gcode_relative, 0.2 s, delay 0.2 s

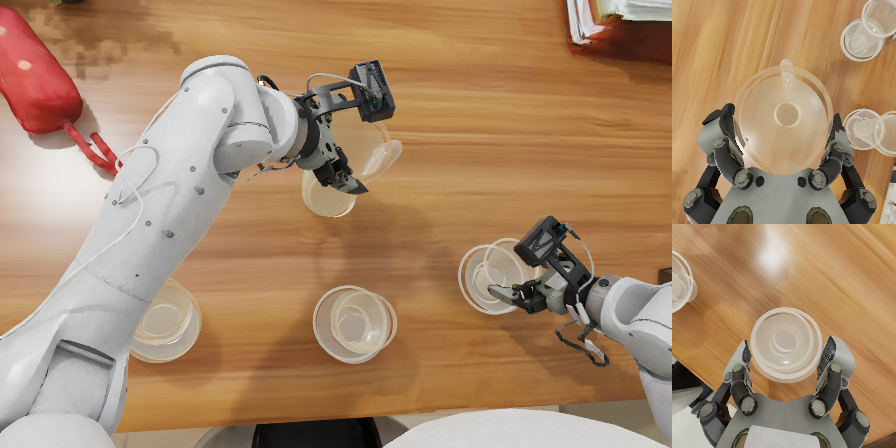R 332 -218 87, 46 42 -78, 68 -73 1, 97. L 471 56 176, 21 -68 -71, -95 -30 0, 110. Camera 149 206 864, 29 -18 -94, -1 -98 18

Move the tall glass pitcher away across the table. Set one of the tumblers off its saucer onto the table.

T1 G91 G1 X0.8 Y0.3 Z5.3 A0.0 B-0.1 C0.1 S59.6
T2 G91 G1 X0.1 Y0.3 Z-0.1 A-0.1 B0.0 C0.1 S68.2
